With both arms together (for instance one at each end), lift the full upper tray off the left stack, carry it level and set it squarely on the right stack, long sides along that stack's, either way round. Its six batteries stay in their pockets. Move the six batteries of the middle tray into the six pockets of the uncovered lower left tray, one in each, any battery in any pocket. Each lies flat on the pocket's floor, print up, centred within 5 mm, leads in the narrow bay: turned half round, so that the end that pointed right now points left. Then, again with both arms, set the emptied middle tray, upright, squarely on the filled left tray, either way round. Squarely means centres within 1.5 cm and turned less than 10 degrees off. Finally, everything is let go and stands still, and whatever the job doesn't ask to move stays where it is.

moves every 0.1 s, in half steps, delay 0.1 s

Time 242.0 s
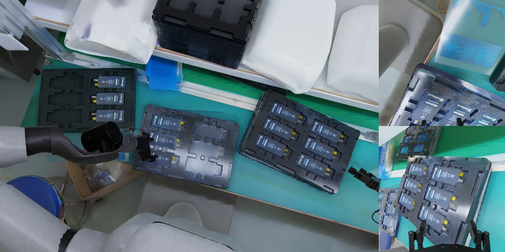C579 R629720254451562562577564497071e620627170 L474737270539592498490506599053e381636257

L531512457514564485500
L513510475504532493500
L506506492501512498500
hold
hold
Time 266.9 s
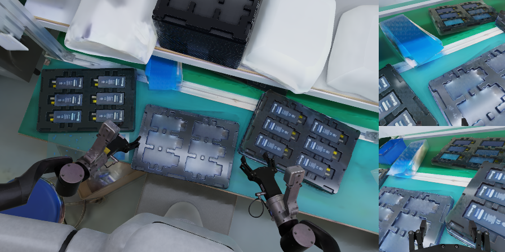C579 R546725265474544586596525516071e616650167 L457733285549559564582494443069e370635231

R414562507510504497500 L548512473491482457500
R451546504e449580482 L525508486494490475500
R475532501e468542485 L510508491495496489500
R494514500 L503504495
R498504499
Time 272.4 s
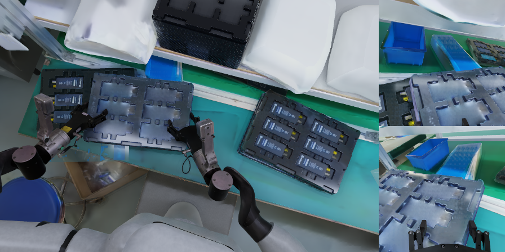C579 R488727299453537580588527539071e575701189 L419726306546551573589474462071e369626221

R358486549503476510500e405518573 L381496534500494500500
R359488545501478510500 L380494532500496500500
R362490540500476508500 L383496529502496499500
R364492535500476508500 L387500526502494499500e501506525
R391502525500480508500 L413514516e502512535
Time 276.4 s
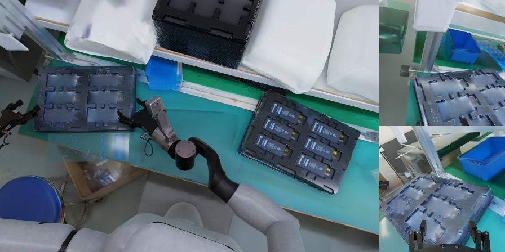C579 R452726305429530564570534563071e562699215 L370727306540551576592474470071e369626223

hold
hold
hold
hold
hold
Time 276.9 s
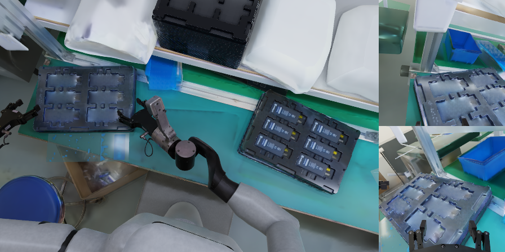C579 R452726305429530564570534563071e562699215 L370727307540551576592474470071e369626223

done
